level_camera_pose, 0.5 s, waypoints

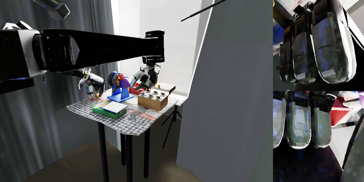R -11 308 848, -86 35 37, -50 -71 -49, 35, tips 52 103 66, 58 47 74, 21 78 1, 33 77 -15, 45 76 -30. L -254 404 934, 35 85 -39, 72 2 69, 27, tips 30 -106 68, 31 -58 75, 12 -85 1, 27 -83 -11, 43 -81 -24. Camera 416, 0 37 93, 100 0 0
R497577462414535537450429451035t500500500i500500500m500500500r500500500l500500500 L437601484535585461572502569027t500500500i500500500m500500500r500500500l500500500

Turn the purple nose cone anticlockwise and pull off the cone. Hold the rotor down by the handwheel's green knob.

R497577462414535537450429451041i500501500 L443566492555568451571493570033t500501500i500499500
